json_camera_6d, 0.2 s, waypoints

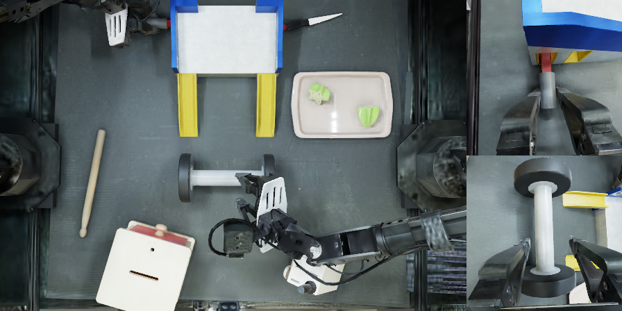R 14 66 748, -58 -38 72, 1 -89 -46, 50. L -175 -292 839, 60 3 80, 1 100 -5, 19. Camera 854, 1 -3 -100
{"right": {"position": [0.014, 0.066, 0.748], "rotation": [-0.811, 0.262, -0.523, 0.009, -0.888, -0.460], "gripper": 0.050}, "left": {"position": [-0.175, -0.292, 0.839], "rotation": [0.799, -0.039, -0.601, 0.012, 0.999, -0.049], "gripper": 0.019}}

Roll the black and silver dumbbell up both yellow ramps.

{"right": {"position": [0.014, 0.066, 0.748], "rotation": [-0.811, 0.263, -0.522, 0.008, -0.888, -0.460], "gripper": 0.050}, "left": {"position": [-0.188, -0.293, 0.838], "rotation": [0.801, -0.040, -0.597, 0.012, 0.999, -0.050], "gripper": 0.000}}
